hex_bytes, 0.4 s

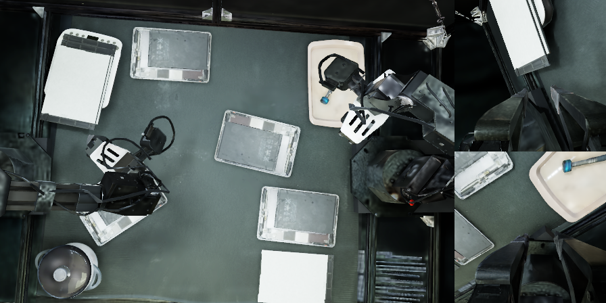R 307 676 119, 1 100 0, 65 0 76, 26. L -259 752 73, -61 55 58, 39 84 -38, 25. Camera 840, 6 100 7, 100 -6 0

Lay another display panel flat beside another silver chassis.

8008008008008008008E57FC7AD87981A7987B1964
